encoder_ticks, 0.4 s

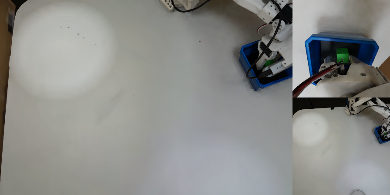R joints -44 36 -28 70 -109, 212 185 32, 16 12 -98, -36 93 6, 33. Camera 508 -116 718, -33 0 -95, 9 100 -3
1552,2458,1731,2847,807,33

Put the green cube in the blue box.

1549,2370,1612,3022,806,46
